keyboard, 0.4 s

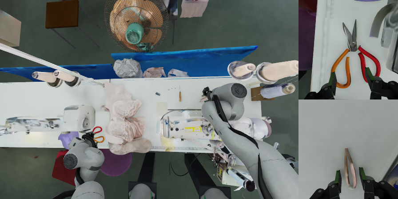R 316 900 62, -7 100 -3, 39 0 -92, 42. L -484 871 -234, -20 98 5, -28 -10 95, 63. Camera 912, -9 99 6, 100 9 0

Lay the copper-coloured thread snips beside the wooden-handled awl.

R> r2 x41
